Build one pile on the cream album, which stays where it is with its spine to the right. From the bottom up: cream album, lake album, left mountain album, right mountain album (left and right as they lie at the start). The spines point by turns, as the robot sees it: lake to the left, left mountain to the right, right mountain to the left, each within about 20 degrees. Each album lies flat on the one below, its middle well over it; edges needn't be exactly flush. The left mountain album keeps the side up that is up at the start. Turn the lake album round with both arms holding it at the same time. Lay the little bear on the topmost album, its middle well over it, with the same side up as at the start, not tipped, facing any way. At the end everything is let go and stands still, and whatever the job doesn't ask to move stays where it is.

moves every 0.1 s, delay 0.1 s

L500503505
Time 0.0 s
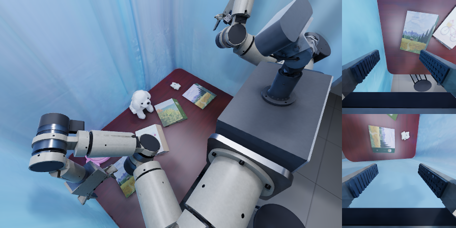C556 R564606447478596519428471563076e562578397 L436655268500600499564501577077e478616292

L499506510501501500500
L499512522502503499500
L498518532502504499500
L498522538502505499500
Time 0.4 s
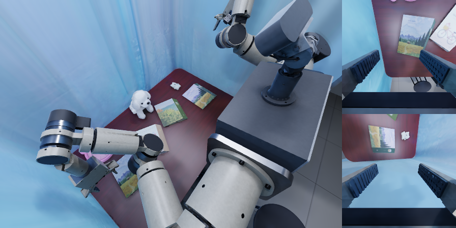C556 R564606447478596519428471563076e562578397 L435659275500600501566500575077e481617293

L499525543503505499500e513514499
L499525544503505499500e509516497
L498526543502505500500
L498525543503505500500
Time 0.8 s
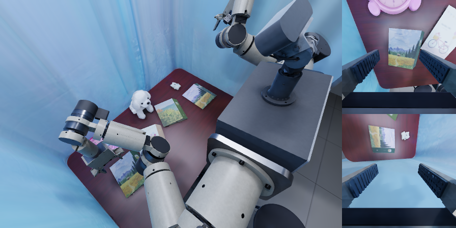C556 R564606447478596519428471563076e562578397 L433669294501600505571496570077e486621293

L499525544503505499500
L499523540503505499500e495511495
L499521535502505499500e491513493
L498514521
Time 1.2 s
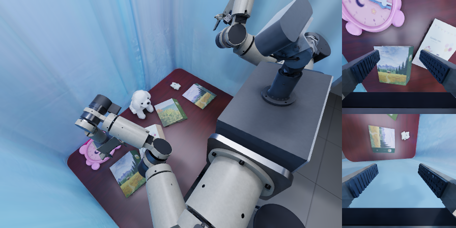C556 R564606447478596519428471563076e562578397 L432680313502600510576492564077e488624292

L499507512501501500500
L500504506
hold
hold
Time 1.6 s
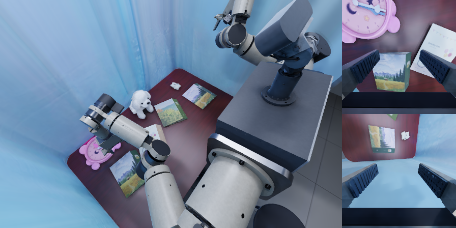C556 R564606447478596519428471563076e562578397 L432683318502599510577492563077e486625291

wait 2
R499506498499498498500 L499506499499500500500
R498512497497496496500 L497512498497500501500
R496527493494492491500 L495524495495500501487
R495540490491489486500 L494533493494500501487e494518490
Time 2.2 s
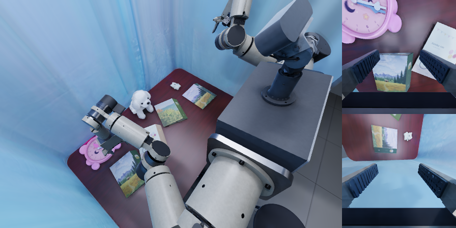C556 R563610446483597515423477560076e561581397 L431687317501600508577494563075e486627290

R493550487489486483500 L496530494495500501488e494518489
R492557486488484481500e497527491 L497525495496500501495
R492558485487483480500e499524492 L499521498
R491558483486483480500 L500519499
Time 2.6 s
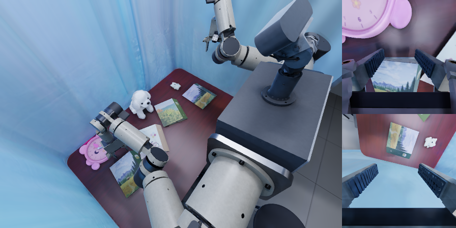C556 R560633441508600497410509542076e560592395 L429699315500600501577500563062e485632287

R493557484486482481500 L502514497
R495554485485482484500 L504510495
R498548485481480490500 L508505487500498499500e505514492
R499541482477478496500 L511501479499497498500e506516491
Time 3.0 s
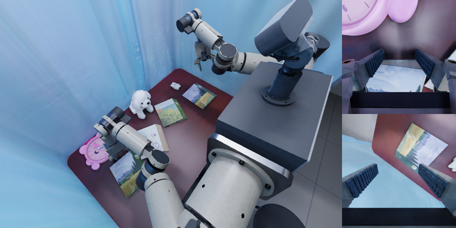C556 R557657434537591482409539510076e561599398 L431705313500600501577499564062e486636285

R503536482474477501500 L511501471497495498500
R506531482470477505500 L514500467496493497500
R504525482471478508500 L516500467496493496500
R500521481473478511500 L516500467497493496500
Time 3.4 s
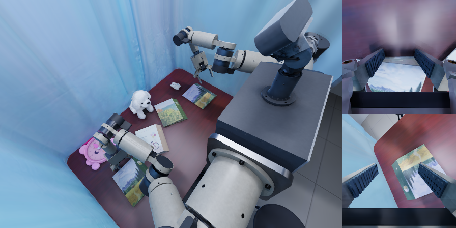C556 R559672427546580461413531462076e563599409 L436705300504600497571499570061e489642282

R489505480480480516500 L517500467497493496500e503516487
R478491477484483521500 L519500467497493496500e502517485
R469476478490486525500 L518500467497493496500
R461466477494488530500e492445466 L519500469497493495500
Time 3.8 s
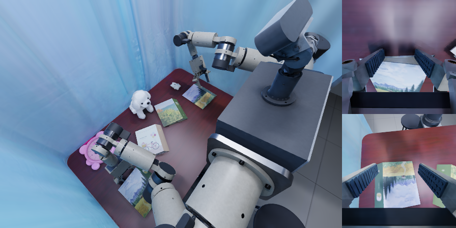C556 R553672418537579451426492433076e564594410 L444704286512599493563498578061e492647277

R463467479496490528500e497449471 L521500469497492496500
R468470480496492523500 L522500470497492496500
R479479488497495515500 L523500470498493495500
R487486492498496509500 L523500471498493495500
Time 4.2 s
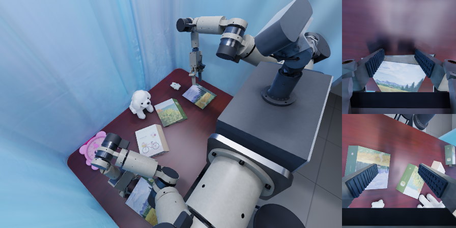C556 R538660409512585448445462425076e563574401 L454704272519598491553498585061e495651274

R494495497499498505500 L524500473498493495500
R499499499 L525499473498493495500
L517500480498495497500
Re504490505 L511500487499497498500
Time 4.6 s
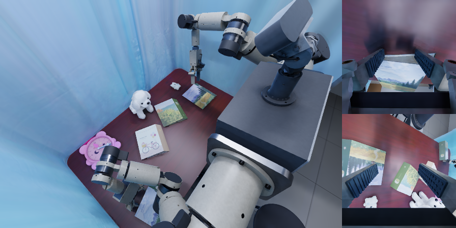C556 R536657408508585447449458425076e564570401 L464704261527596490543497590061e498654270

Re504490505 L506500494
R499498498
hold
hold
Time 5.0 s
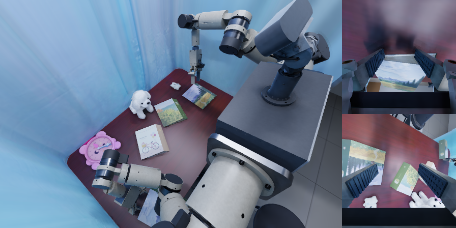C556 R536657408508585447449458425076e565568402 L466704258529595490541497591061e499655269

hold
hold
hold
hold
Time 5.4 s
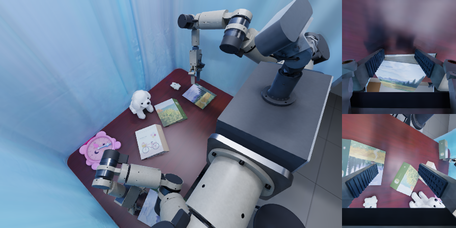C556 R536657408508585447450458425076e565568402 L466704258529595490541497591061e499655269

hold
hold
L498496501
L497491503
L491482508500500501500
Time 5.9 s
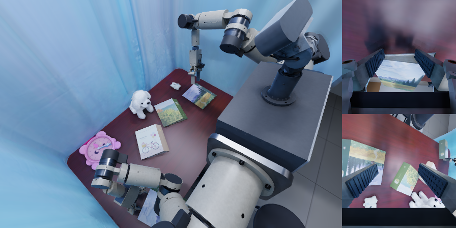C556 R536657408508585447450458425076e565568402 L466703259529595490541497591061e498654270

L485474511500501502500
L473473519502503508500
L463474526504505513500e492478522
L455478533505508519495e501480521
